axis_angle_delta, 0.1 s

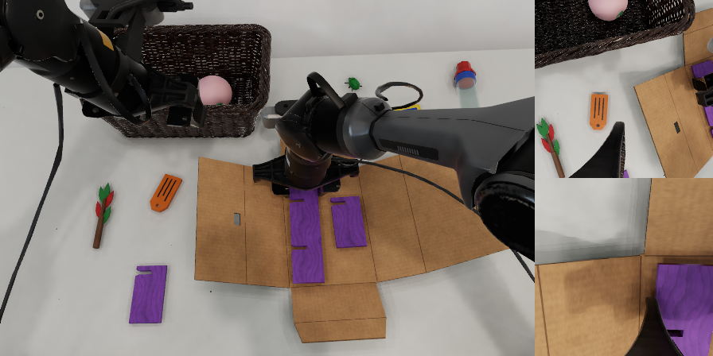R 341 -19 17, 15 1 -99, 2 -100 -1, 43. L 339 146 217, 31 -25 -92, -28 -94 17, 81. Camera 6 11 625, 50 4 -86, -1 -100 -5

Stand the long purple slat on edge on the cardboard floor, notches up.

right position: 0.4 0.1 6.2; rotation: 1.00 -0.09 0.00 6.0; gripper: 3.8
left position: -1.5 -4.6 4.5; rotation: -0.90 0.25 0.36 12.9; gripper: 6.0
